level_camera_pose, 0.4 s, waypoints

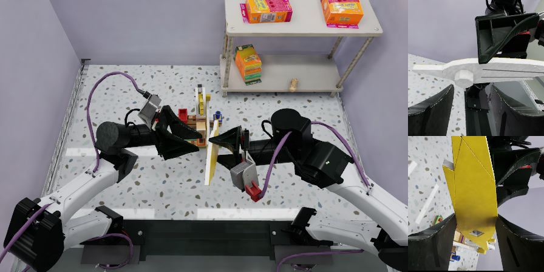R 30 610 308, -96 28 1, -24 -84 49, 50. L -19 619 335, 97 -25 -3, -12 -38 -92, 50. Camera 961, 0 87 49, 100 -1 0
R507652327404528501476416549050 L495655334597475497488462408050

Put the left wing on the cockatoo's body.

R508649326403525501479414547010 L496655335597475499489461409050
